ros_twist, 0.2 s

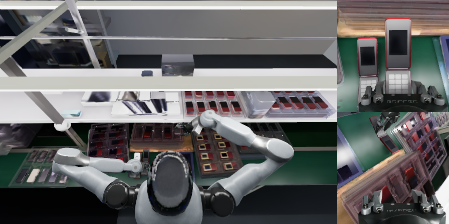R 444 -39 357, 16 61 -78, 38 69 62, 60. L 294 197 88, 38 -8 -92, -2 -100 8, 53. Camera -127 0 1282, 63 2 -77, 4 -100 0

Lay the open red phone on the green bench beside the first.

right_twist: {linear: {x: 0.034, y: -0.013, z: -0.068}, angular: {x: -0.51, y: -0.48, z: 0.09}}
right_gripper: {position: 0.059}
left_twist: {linear: {x: -0.015, y: 0.013, z: -0.143}, angular: {x: 0.32, y: 0.19, z: 0.24}}
left_gripper: {position: 0.036}
